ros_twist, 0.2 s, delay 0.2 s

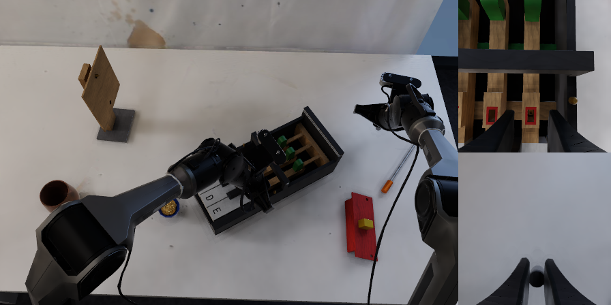R 513 -362 75, 46 -14 -88, -27 -96 1, 12. L 319 -49 104, 20 -37 -91, -86 -50 1, 27. Camera -7 6 875, 46 2 -89, 3 -100 0

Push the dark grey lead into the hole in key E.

right_twist: {linear: {x: 0.004, y: 0.003, z: 0.000}, angular: {x: -0.02, y: 0.00, z: 0.01}}
right_gripper: {position: 0.001}
left_twist: {linear: {x: -0.002, y: 0.001, z: -0.001}, angular: {x: 0.00, y: 0.00, z: 0.00}}
left_gripper: {position: 0.027}
